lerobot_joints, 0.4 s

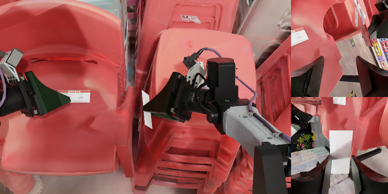R joints 5 107 62 -2 -48 33, 395 -73 126, 39 78 -48, 8 -55 -83, 36. L joints 8 107 54 21 61 -23, 417 153 138, 53 -81 -26, -40 -51 76, 60. Camera 2 -1 928, 47 -6 -88, -3 -100 6
{"right_j1.pos": 5.3, "right_j2.pos": 106.9, "right_j3.pos": 61.8, "right_j4.pos": -1.6, "right_j5.pos": -48.0, "right_j6.pos": 33.0, "right_grip.pos": 41, "left_j1.pos": 7.9, "left_j2.pos": 107.5, "left_j3.pos": 54.0, "left_j4.pos": 21.3, "left_j5.pos": 60.7, "left_j6.pos": -23.2, "left_grip.pos": 69}

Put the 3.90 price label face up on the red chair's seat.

{"right_j1.pos": 11.4, "right_j2.pos": 107.1, "right_j3.pos": 52.0, "right_j4.pos": 33.3, "right_j5.pos": -55.0, "right_j6.pos": 61.8, "right_grip.pos": 34, "left_j1.pos": 9.7, "left_j2.pos": 112.2, "left_j3.pos": 49.7, "left_j4.pos": 45.7, "left_j5.pos": 70.4, "left_j6.pos": -56.2, "left_grip.pos": 69}
